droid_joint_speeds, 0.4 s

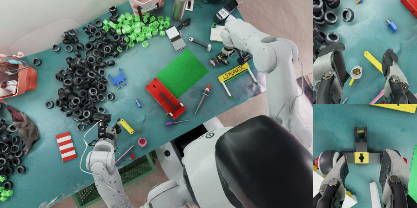R joints 21 -74 -93 -65 -114 12 -52, 386 -387 86, -33 -6 -94, -19 98 0, 45. L joints 107 -44 -116 -126 29 -19 -66, 366 341 258, 56 -32 -77, -50 -87 0, 49. Camera 296 130 1265, 4 -2 -100, -48 -88 0

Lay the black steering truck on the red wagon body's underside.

[-0.19, 0.05, -0.01, 0.07, -0.02, 0.00, 0.12, 0.62, 0.00, 0.00, 0.00, 0.00, 0.00, 0.00, 0.00, 0.59]
